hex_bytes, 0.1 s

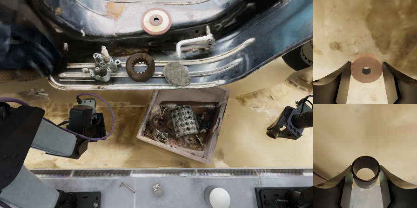R 511 764 127, -20 98 6, 76 19 -63, 42. L -240 735 121, -7 88 47, 99 2 11, 52. Camera 552, 1 95 31, 100 -1 0

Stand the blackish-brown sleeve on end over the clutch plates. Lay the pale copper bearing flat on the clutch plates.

7C87C17A780B8137B4FFF7C184D7A481D7D182EDEE
